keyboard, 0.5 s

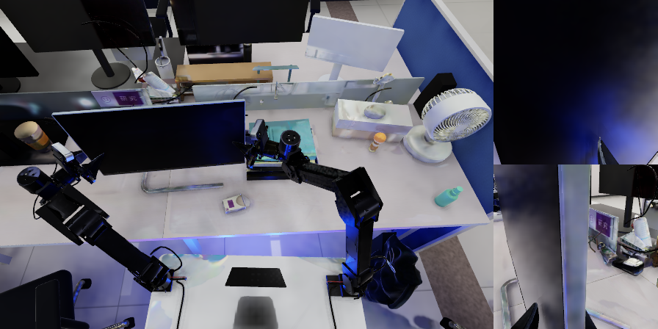R -36 732 547, -94 -1 33, 33 3 94, 23. L -504 736 498, 59 3 81, 81 1 -59, 47. Camera 957, -1 85 52, 100 1 0

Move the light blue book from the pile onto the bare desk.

R> d3 f3 s1 e1 z36 L> s1 x46
